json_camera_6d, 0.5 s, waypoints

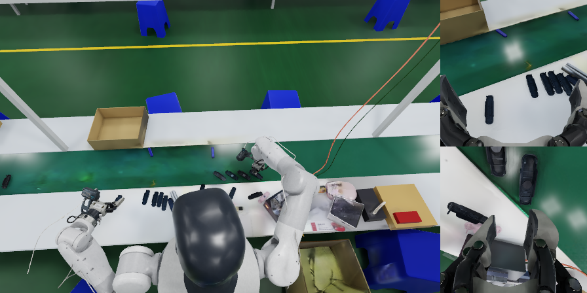R 209 140 1331, 0 55 84, 60 -67 44, 35. L -509 221 1093, 29 -60 74, 95 25 -17, 126. Camera 1280, 0 -56 -83
{"right": {"position": [0.209, 0.140, 1.331], "rotation": [-0.798, -0.503, 0.332, 0.603, -0.667, 0.437], "gripper": 0.035}, "left": {"position": [-0.509, 0.221, 1.093], "rotation": [0.087, -0.758, -0.647, 0.954, 0.251, -0.166], "gripper": 0.126}}

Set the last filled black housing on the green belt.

{"right": {"position": [0.207, 0.142, 1.323], "rotation": [-0.799, -0.503, 0.331, 0.602, -0.668, 0.438], "gripper": 0.035}, "left": {"position": [-0.509, 0.221, 1.093], "rotation": [0.087, -0.758, -0.647, 0.954, 0.251, -0.166], "gripper": 0.126}}
